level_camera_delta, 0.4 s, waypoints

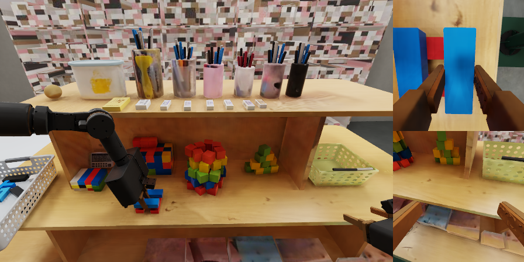R 380 371 295, -21 47 86, 97 0 24, 72. L -158 440 405, 28 96 -1, -1 -1 -100, 23. Base. Camera 482, 0 45 89, 100 1 0

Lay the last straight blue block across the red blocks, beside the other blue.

R500500500500500500500 L502509501500500500513 B500500500
